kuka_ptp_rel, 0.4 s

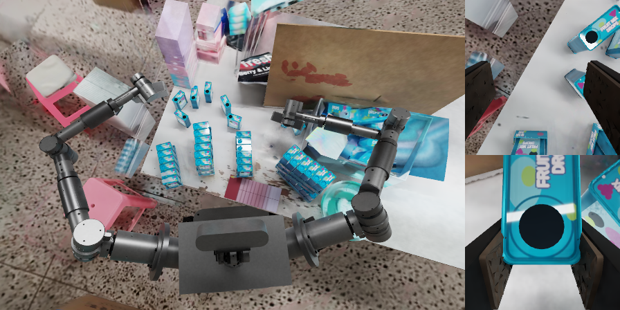R joints -40 56 32 -98 40 80 96, 545 -325 106, 43 -22 -88, -45 -90 1, 31. L joints 19 60 -29 -77 -69 79 -66, 645 316 232, 26 6 -96, 19 -98 -1, 61. Camera -4 -3 1340, 29 -2 -96, -8 -100 0

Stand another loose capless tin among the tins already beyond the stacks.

R: PTP_REL {A1 6.89, A2 -0.26, A3 2.05, A4 -1.39, A5 5.61, A6 0.41, A7 -11.33}
R: GRIP(24.6)
L: GRIP(60.2)
